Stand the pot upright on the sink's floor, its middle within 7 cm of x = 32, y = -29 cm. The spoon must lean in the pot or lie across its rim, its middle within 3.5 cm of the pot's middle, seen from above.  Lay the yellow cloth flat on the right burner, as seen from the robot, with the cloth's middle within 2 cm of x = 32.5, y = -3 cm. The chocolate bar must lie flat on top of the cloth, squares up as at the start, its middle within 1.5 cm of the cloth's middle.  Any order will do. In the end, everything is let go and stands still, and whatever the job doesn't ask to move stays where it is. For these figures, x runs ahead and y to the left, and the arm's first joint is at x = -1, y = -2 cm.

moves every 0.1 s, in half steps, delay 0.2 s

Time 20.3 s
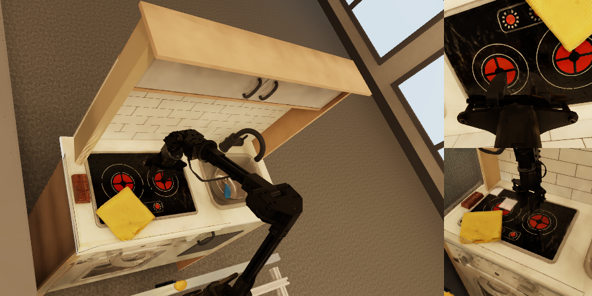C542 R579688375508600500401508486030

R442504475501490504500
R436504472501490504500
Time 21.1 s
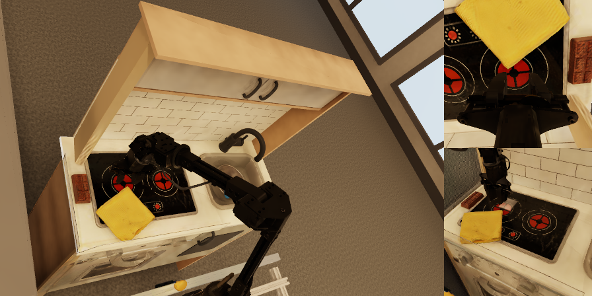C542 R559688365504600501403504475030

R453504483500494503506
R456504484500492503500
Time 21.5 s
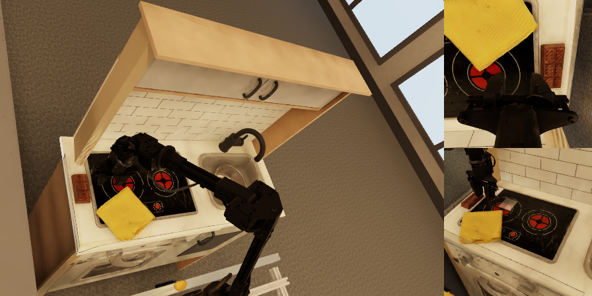C542 R550688361501600502405501470036

R481504492
R483504495501496502500
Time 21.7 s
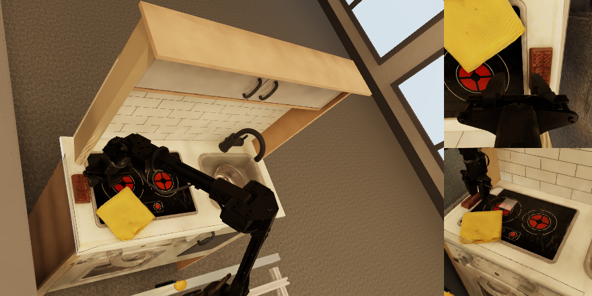C542 R546689359501600501405501468036

R483502495
R483504495
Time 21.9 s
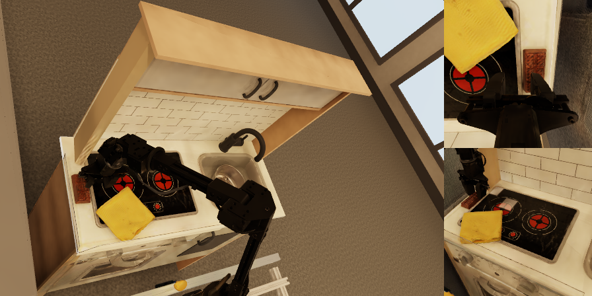C542 R545689358501600501406501467036

R483504495
R483504495498498501500
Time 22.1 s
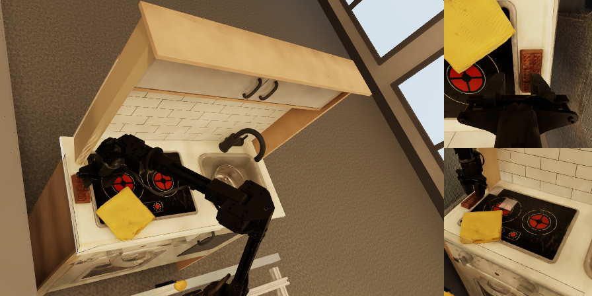C542 R543689357500600502406501466036

R485504494
R489502499
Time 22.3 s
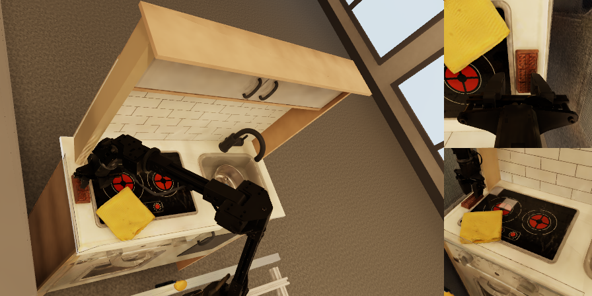C542 R542689357500600501406500466036

R494502499
R496502501
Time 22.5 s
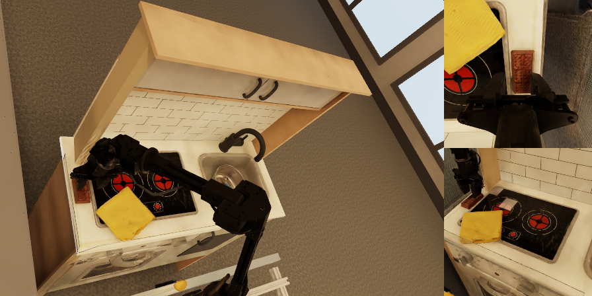C542 R541689356499600501406500466036

R497502503
R497502503
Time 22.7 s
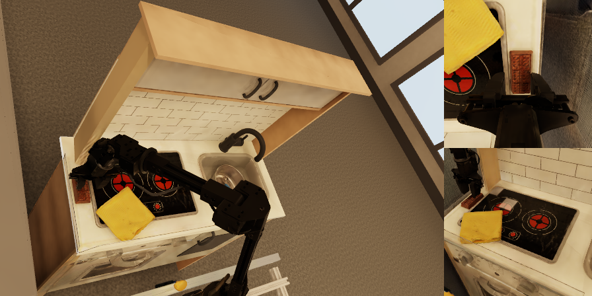C542 R540689356500600501406500465036

R498504501
R498502501
hold
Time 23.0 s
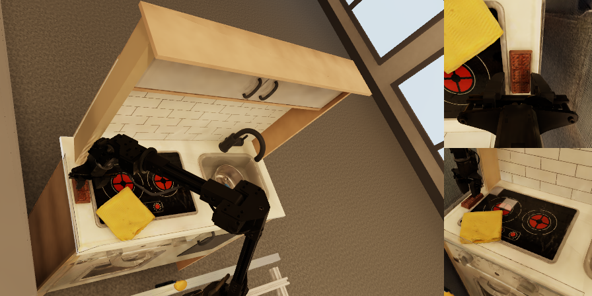C542 R540689356500600501406500465036

hold
hold
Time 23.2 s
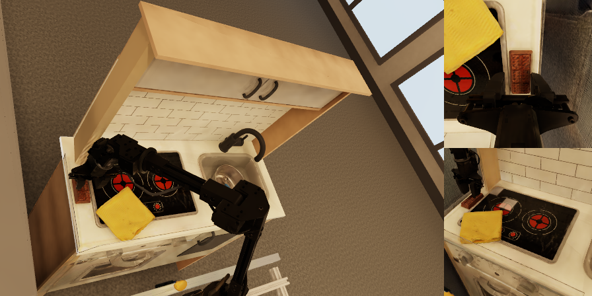C542 R540689356500600501406500465036

hold
R500510500500496500500
R500520497
R500516497
